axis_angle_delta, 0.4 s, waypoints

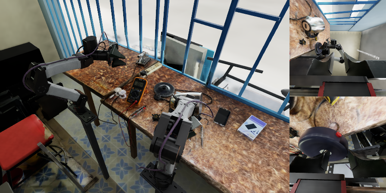R 175 -242 85, 2 1 -100, -39 -92 -2, 64. L 253 167 335, 61 -79 -2, 1 -2 100, 34. Camera -278 -458 853, 54 48 -70, 67 -75 0

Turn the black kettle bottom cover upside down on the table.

right position: -0.4 -0.9 -4.9; rotation: -0.27 0.86 -0.42 6.2; gripper: 2.4
left position: 0.0 -0.1 -1.2; rotation: -0.26 0.96 -0.11 3.5; gripper: 3.5
